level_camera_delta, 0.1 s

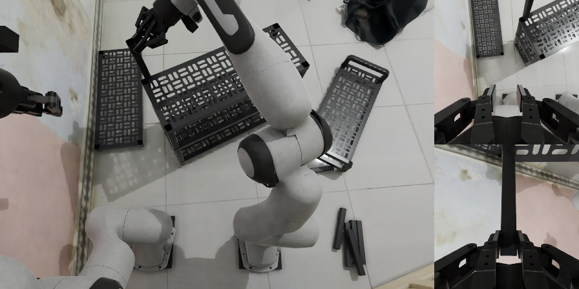R -222 617 533, -74 54 -40, 47 -1 -88, 21. L -316 443 232, 0 96 28, 100 0 0, 30. Camera 1190, 1 94 35, 100 -1 0

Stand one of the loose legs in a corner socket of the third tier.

R495505494499500505479 L500500500500500500499
